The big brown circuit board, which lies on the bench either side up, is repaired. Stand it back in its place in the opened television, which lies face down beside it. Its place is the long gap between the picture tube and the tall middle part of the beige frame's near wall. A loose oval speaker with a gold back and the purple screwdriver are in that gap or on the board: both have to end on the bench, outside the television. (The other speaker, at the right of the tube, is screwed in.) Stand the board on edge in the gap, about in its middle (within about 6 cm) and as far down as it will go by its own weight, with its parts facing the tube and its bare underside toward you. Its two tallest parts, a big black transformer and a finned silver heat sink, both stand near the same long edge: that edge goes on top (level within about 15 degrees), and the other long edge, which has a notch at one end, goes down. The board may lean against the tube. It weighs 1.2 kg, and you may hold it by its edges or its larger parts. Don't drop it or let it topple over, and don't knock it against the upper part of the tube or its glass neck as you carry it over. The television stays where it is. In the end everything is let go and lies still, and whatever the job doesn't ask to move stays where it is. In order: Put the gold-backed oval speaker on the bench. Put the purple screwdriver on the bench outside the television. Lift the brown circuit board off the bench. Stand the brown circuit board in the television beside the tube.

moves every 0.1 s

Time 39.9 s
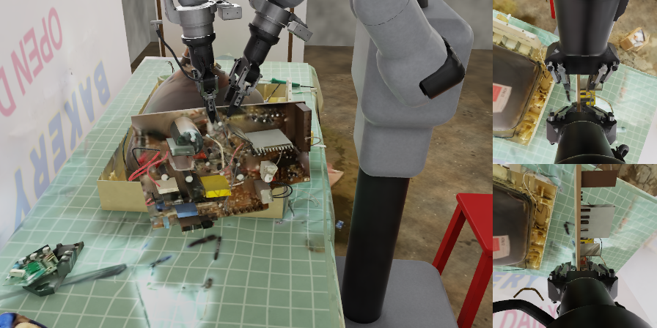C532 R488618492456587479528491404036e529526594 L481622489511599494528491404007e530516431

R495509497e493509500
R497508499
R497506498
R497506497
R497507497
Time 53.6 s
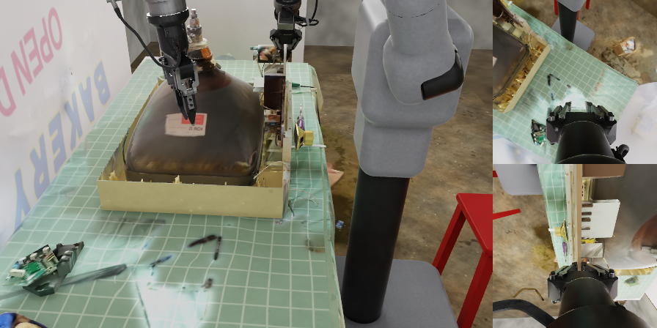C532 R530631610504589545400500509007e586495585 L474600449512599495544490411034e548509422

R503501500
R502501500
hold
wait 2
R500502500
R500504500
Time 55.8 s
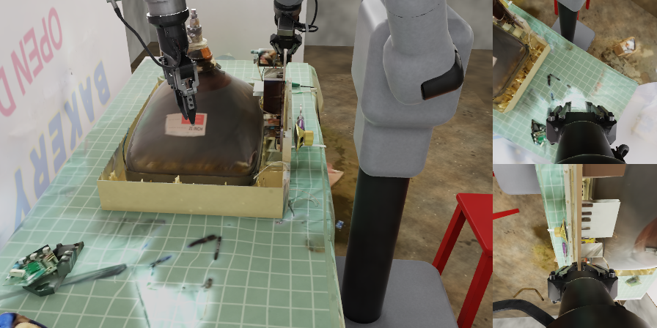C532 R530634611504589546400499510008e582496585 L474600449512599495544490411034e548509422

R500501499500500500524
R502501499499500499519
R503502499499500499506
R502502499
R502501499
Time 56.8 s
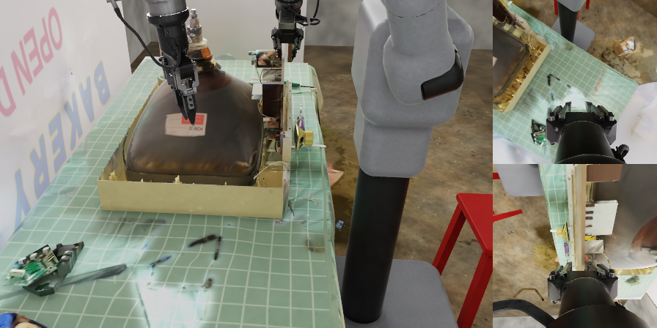C532 R531629607505589545400501510030e587494582 L474600449512599495544490411034e548509422

R494464483
R494463483e527500498
R494477490e515502504
R493492497
R497499500
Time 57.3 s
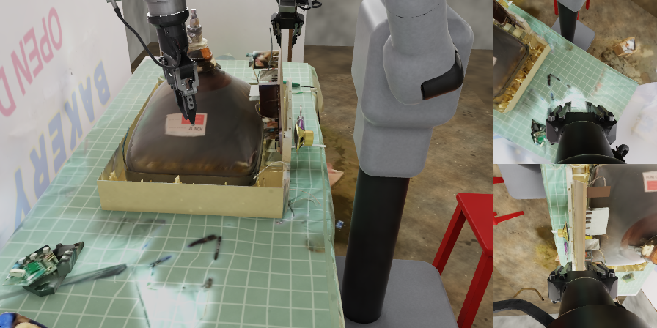C532 R530617601504589546400500509030e597494579 L474600449512599495544490411034e548509422

R498499500
R498499500
R498499500
R498499500
hold
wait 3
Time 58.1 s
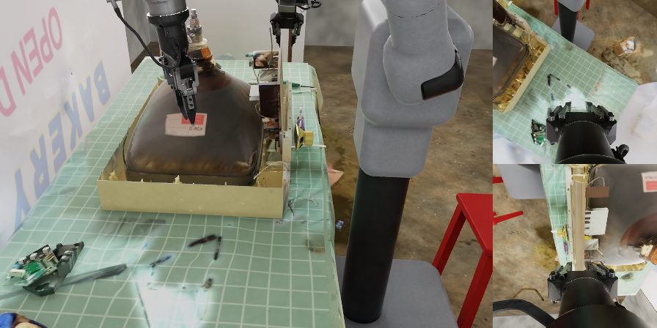C532 R529617601504589546400499509030e597494579 L474600449512599495544490411034e548509422

hold
hold
hold
hold
hold
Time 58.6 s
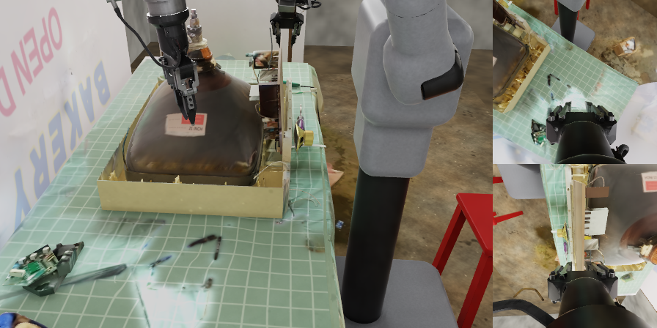C532 R529617601504589546400499509030e597494579 L474600449512599495544490411034e548509422

hold
hold
hold
hold
hold
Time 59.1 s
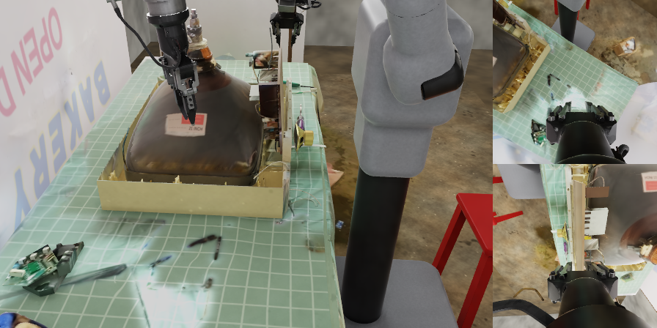C532 R529617601504589546400499509030e597494579 L474600449512599495544490411034e548509422

done
